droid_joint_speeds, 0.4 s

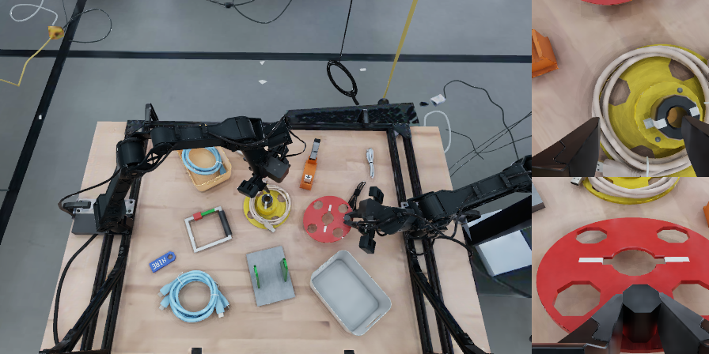R joints 18 40 13 -20 24 23, 3 -230 89, 21 72 -66, 96 -28 0, 18. L joints 19 123 104 -56 17 51, 101 -8 116, -21 -33 -92, -83 56 -1, 46. Camera -301 6 1029, 42 0 -91, 1 -100 0

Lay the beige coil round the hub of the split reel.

[-0.68, 1.40, -0.20, 2.60, -0.41, -0.72, 0.94, -0.33, 0.31, 0.82, -0.89, -0.61, 0.09, 0.40]
